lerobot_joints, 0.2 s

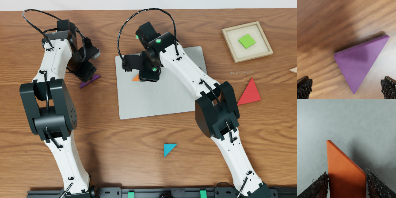R joints 34 146 133 -63 -18 -56, 434 84 51, 3 36 -93, 100 0 3, 33. L joints 7 130 104 -60 1 43, 447 313 47, 7 1 -100, -57 -82 -5, 63. Camera 31 35 895, 34 3 -94, 0 -100 -3
{"right_j1.pos": 33.9, "right_j2.pos": 146.0, "right_j3.pos": 132.6, "right_j4.pos": -63.1, "right_j5.pos": -17.6, "right_j6.pos": -55.9, "right_grip.pos": 38, "left_j1.pos": 7.1, "left_j2.pos": 129.9, "left_j3.pos": 103.7, "left_j4.pos": -60.2, "left_j5.pos": 0.6, "left_j6.pos": 43.1, "left_grip.pos": 73}

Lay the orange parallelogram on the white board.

{"right_j1.pos": 33.9, "right_j2.pos": 147.5, "right_j3.pos": 133.6, "right_j4.pos": -63.6, "right_j5.pos": -17.2, "right_j6.pos": -55.5, "right_grip.pos": 26, "left_j1.pos": 6.5, "left_j2.pos": 131.4, "left_j3.pos": 103.9, "left_j4.pos": -60.3, "left_j5.pos": 0.3, "left_j6.pos": 42.0, "left_grip.pos": 73}
